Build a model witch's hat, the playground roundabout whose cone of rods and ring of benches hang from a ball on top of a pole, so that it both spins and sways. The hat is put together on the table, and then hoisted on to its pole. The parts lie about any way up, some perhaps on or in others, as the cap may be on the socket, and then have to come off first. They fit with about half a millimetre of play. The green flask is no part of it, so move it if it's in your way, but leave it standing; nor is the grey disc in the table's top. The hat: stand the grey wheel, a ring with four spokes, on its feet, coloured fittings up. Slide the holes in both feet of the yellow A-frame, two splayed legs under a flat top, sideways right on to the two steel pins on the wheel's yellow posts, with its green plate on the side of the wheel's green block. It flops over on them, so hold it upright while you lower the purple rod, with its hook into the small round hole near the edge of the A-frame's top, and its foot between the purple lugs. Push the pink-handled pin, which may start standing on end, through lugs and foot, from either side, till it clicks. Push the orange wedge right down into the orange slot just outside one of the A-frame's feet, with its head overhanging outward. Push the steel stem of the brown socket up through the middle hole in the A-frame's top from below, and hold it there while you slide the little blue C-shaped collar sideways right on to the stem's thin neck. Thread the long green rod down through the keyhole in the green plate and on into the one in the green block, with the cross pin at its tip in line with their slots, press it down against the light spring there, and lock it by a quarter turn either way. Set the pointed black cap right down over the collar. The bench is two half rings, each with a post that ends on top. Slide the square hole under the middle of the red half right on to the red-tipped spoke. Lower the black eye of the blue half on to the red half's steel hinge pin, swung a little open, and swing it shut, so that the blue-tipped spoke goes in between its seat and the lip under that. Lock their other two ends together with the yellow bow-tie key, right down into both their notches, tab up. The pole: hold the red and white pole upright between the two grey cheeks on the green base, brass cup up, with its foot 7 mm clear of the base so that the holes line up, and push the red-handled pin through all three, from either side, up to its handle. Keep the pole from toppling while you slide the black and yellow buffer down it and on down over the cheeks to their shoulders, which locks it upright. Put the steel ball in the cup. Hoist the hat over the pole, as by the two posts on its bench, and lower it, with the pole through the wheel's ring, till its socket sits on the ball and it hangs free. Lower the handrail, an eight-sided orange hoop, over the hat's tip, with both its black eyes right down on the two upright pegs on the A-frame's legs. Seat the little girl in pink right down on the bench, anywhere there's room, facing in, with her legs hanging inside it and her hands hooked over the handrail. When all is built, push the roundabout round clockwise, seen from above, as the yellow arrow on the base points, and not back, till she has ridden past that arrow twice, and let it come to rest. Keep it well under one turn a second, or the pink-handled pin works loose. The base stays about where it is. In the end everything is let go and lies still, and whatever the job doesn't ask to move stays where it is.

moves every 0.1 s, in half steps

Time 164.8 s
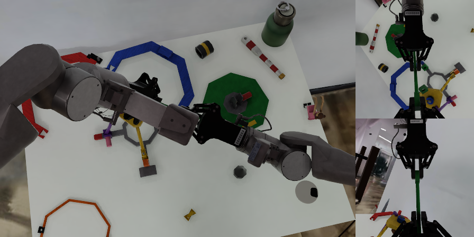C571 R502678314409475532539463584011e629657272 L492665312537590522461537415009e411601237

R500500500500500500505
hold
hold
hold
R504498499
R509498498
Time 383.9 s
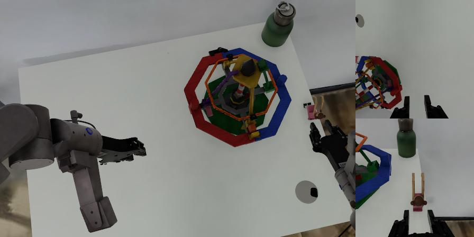C571 R595730324481539590598501521033e647639244 L481687292545589509414546478025e397617225

R499498504
R499498504
R499498504
R499498504
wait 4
R497506514
R495510524
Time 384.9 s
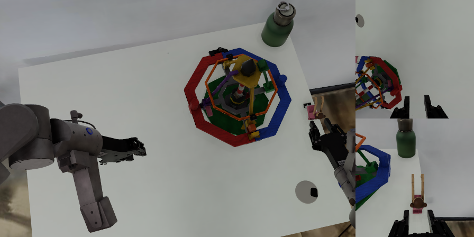C571 R595731327481539590598500521033e646640245 L481687292545589509414546478025e397617225

R493508525
R494508521
R497506518
R497506516
R498504512
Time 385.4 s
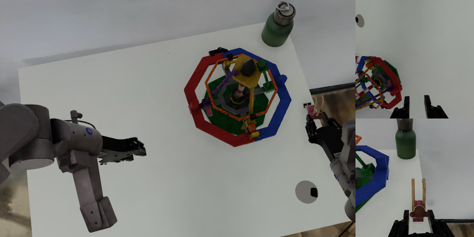C571 R594733331481539590598500521033e645642248 L481687292545589509414546478025e397617225

R496504511500500500494
R498506512500500500494
R498504510
R499502506
R499500504500500500472
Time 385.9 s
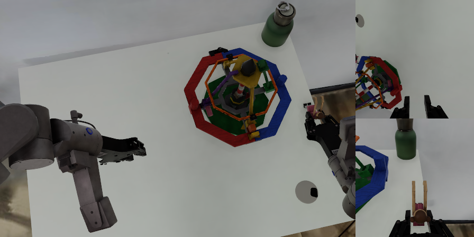C571 R594734333481539590598500521024e645643249 L481687292545589509414546478025e397617225

R500500502500500500472
R500500500500500500481
R500500500500500500481
R500500500500500500481
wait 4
R500484500
R500470500
R490438498498490500490
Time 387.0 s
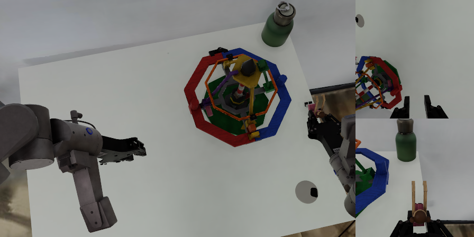C571 R593730333479540589597500523020e646640246 L481687292545589509414546478025e397617225

R478418496493480497490
R468414498489468494490
R456424498487458491490
R455436500488456490490
R453442499488454490490
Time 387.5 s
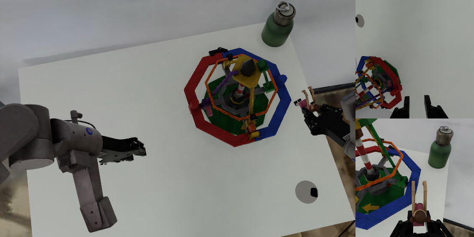C571 R583716331457553573586499551020e648630232 L481687292545589509414546478025e397617225

R451448499486452489490
R455454500486452487490
R453464501486452487490
R449474500486452489490
R460504505491466492490
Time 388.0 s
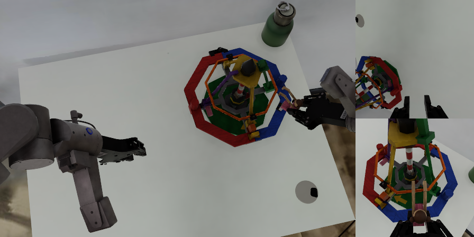C571 R569708328437568537553503585020e648633237 L481687292545589509414546478025e397617225

R475532505495478495490
R488540498496488497490
R496532497
R503518496
R501508496
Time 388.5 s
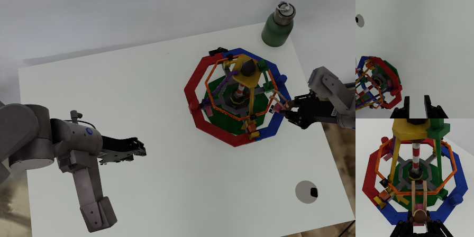C571 R567713328435569532546503589020e647636243 L481687292545589509414546478025e397617225

R500504498
R500504498
R500504498
R500504498
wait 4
R500506498
R502512498
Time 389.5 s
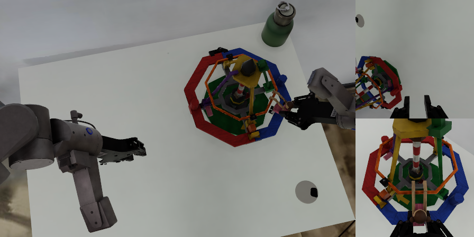C571 R567714328435569532546503589020e647636243 L481687292545589509414546478025e397617225

R502510498
R502506500
R500504500
R500506500
R500506500
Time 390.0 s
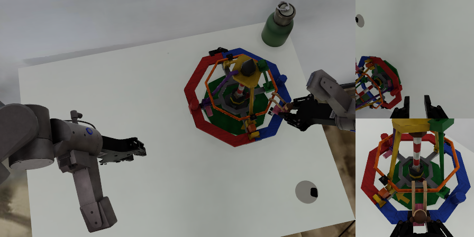C571 R567716328435569531546503589020e647637243 L481687292545589509414546478025e397617225

R502504500
R502504500
R502504500
R500510500
R500514500
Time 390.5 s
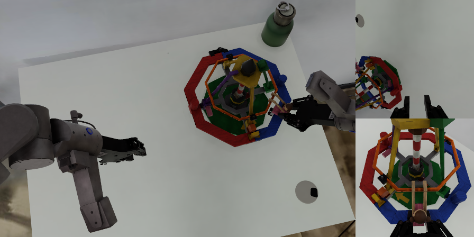C571 R567718328435569532546503589020e647637244 L481687292545589509414546478025e397617225

R500510498
R502506500
R502504500
R502504500
R500504500
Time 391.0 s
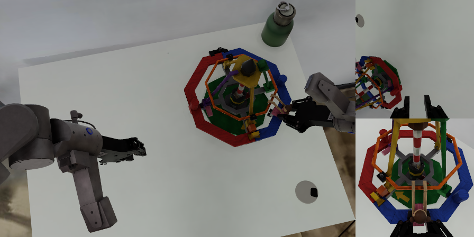C571 R567719328435569531546503589020e647637244 L481687292545589509414546478025e397617225

R500504500
R500506500
R502506500
R502504500
R502504500
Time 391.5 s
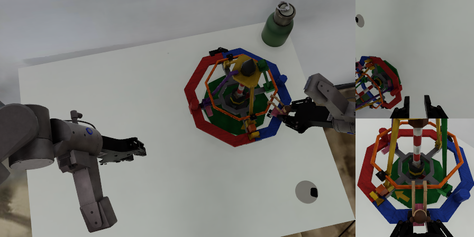C571 R567720328435569531546503589020e647637245 L481687292545589509414546478025e397617225

R502504500
R500506500
R500506500
hold
hold
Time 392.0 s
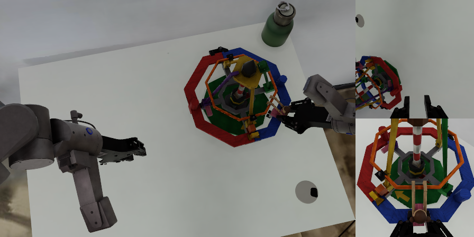C571 R567721328435569531546503589020e646638245 L481687292545589509414546478025e397617225

hold
hold
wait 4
R502500500498500500514
R500500500500500500508
R500498500500500500506
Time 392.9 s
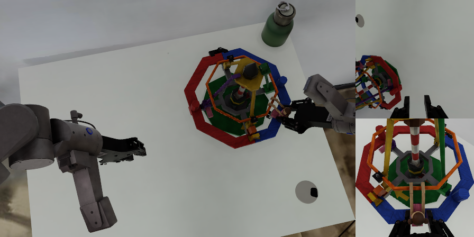C571 R567721328436570531547503588028e646638245 L481687292545589509414546478025e397617225

hold
hold
hold
R502494498
R507492497
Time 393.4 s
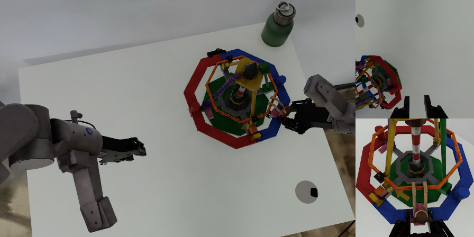C571 R568721327435570531546504589027e647637244 L481687292545589509414546478025e397617225

R513486496500500500504
R518480493
R522474492
R526472491
R520478494
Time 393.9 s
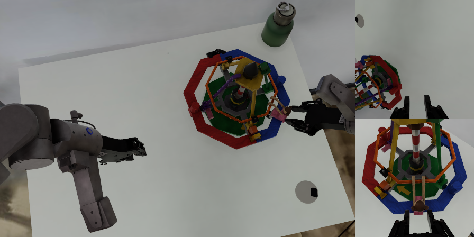C571 R572716325435570530546504589031e648635240 L481687292545589509414546478025e397617225

R513484496
R504492499
hold
hold
hold
hold
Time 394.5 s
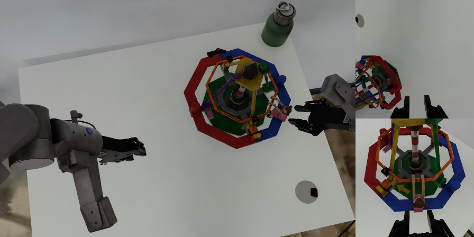C571 R573715325435570531546503589031e648634238 L481687292545589509414546478025e397617225

hold
hold
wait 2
R511488494
R523476488
R505444493504496499469
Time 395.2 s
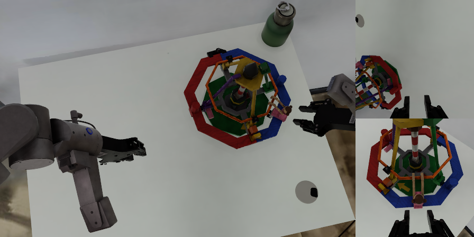C571 R576712324435570531546504589031e648632236 L481687292545589509414546478025e397617225

R480418498508490500469
R447400512516480499481
R434402524519474497500
R434428546527462497500
R447456563533456496500
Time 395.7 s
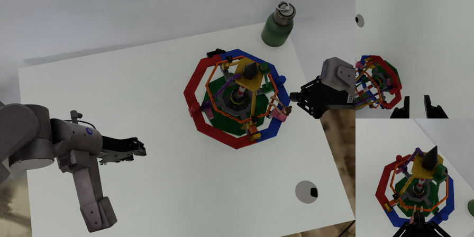C571 R564691329430567526523488596000e647635241 L481687292545589509414546478025e397617225

R466486573535454497500
R473498576535452497500
R487518579534454494500
R493526580534454494500
R510552577529458495500
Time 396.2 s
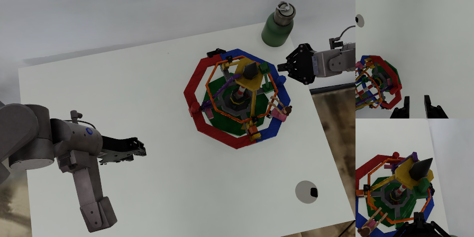C571 R559693348424563514481457588000e638644263 L481687292545589509414546478025e397617225

R523570574525462497500e438550580
R542596559517474495500e441552566
R550606548513482498500
R534596523507490497500
R509578506502494498500
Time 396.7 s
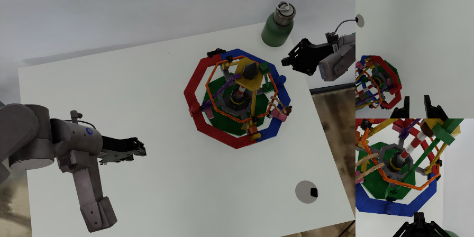C571 R568714359423564508463446575000e626654277 L481687292545589509414546478025e397617225

R490548490
R486530487
R490512490
R498508491
R501504496
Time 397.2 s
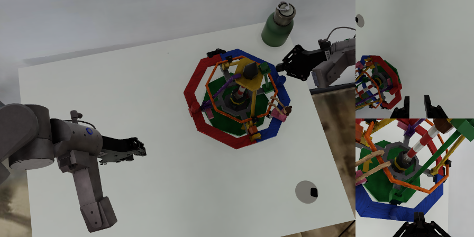C571 R566718358423563507462445575000e625656277 L481687292545589509414546478025e397617225

R501504496
R501504496
R501504496
R500504498
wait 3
R503508493
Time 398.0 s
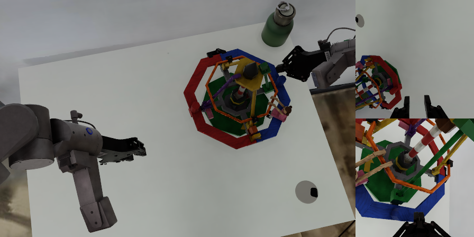C571 R566719357423564507462446575000e625656276 L481687292545589509414546478025e397617225

R509516485
R519514467
R523506455
R525502435
R521502421
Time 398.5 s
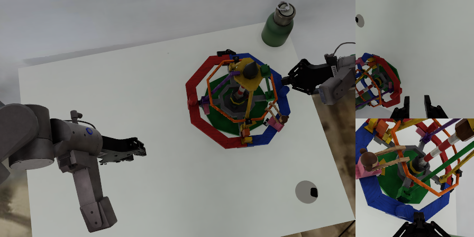C571 R570720347423563508462445575000e633653268 L481687292545589509414546478025e397617225

R509504398
R496504383
R464502371
R438502366
R431494371
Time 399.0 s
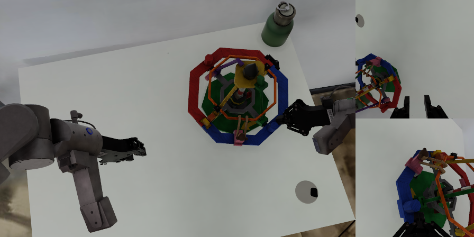C571 R562721319423564508463445575000e644642250 L481687292545589509414546478025e397617225

R439486380
R473470395
R501458400
R522456427
R525458444
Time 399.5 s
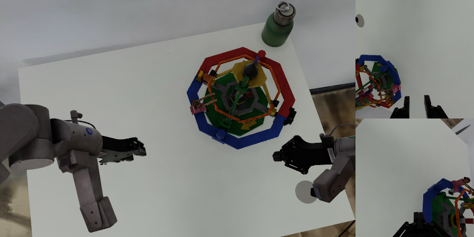C571 R558713297423564507462446575000e648629237 L481687292545589509414546478025e397617225

R520470469e496450467
R513484484e497466483
R506492489500500498530
R504492491500500498530
R504488489500500500523
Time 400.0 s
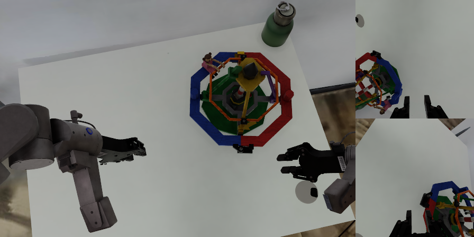C571 R562709292424564507461446575026e647621231 L481687292545589509414546478025e397617225

R507486487500500500505
R507484483
R508484481
R507486485
R504488489
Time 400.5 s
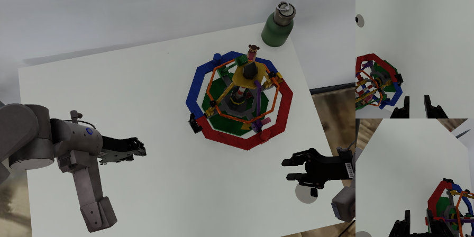C571 R564706288424565507461446575029e646617227 L481687292545589509414546478025e397617225

R501492494
R500494498
hold
hold
hold
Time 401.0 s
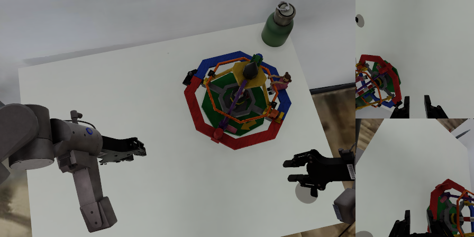C571 R564705288424564507461446575029e646616226 L481687292545589509414546478025e397617225

hold
hold
hold
hold
hold
